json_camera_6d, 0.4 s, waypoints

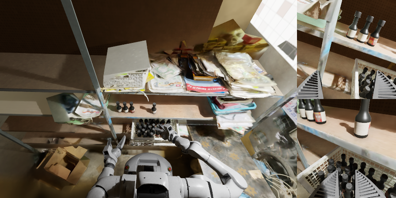R 81 241 1224, -50 -22 84, 82 -44 37, 34. L -248 313 1109, 1 -50 87, 96 -25 -16, 118. Camera 1075, 3 -62 -79
{"right": {"position": [0.081, 0.241, 1.224], "rotation": [-0.292, -0.869, -0.398, 0.817, -0.443, 0.368], "gripper": 0.034}, "left": {"position": [-0.248, 0.313, 1.109], "rotation": [-0.294, -0.831, -0.472, 0.956, -0.249, -0.158], "gripper": 0.118}}

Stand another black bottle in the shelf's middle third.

{"right": {"position": [0.039, 0.329, 1.317], "rotation": [-0.126, -0.951, -0.284, 0.968, -0.181, 0.175], "gripper": 0.035}, "left": {"position": [-0.248, 0.313, 1.109], "rotation": [-0.294, -0.831, -0.472, 0.956, -0.249, -0.158], "gripper": 0.119}}
